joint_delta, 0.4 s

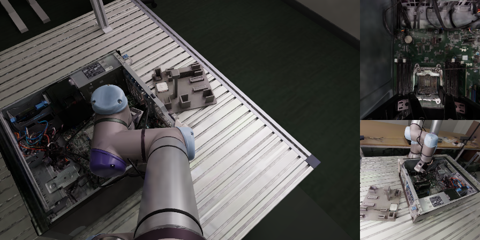R joints 55 -100 143 -133 -90 55, 333 -65 55, 0 0 -100, 100 0 0, 45. Camera -10 5 824, 38 -31 -87, -62 -79 1

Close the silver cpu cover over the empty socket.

R495524510468500495500
